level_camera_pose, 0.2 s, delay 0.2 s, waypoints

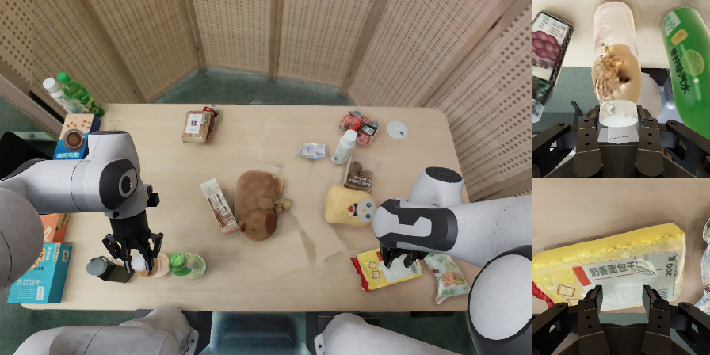R 377 844 73, 2 89 -46, 100 -1 1, 45. L -304 735 57, 1 70 -71, 100 0 2, 36. Camera 900, 1 93 36, 100 -1 0
R594711268502589454600499501045 L424684264501570429600500502036

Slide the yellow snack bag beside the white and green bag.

R594701271501588453600500502045 L424685264501571429600500502006
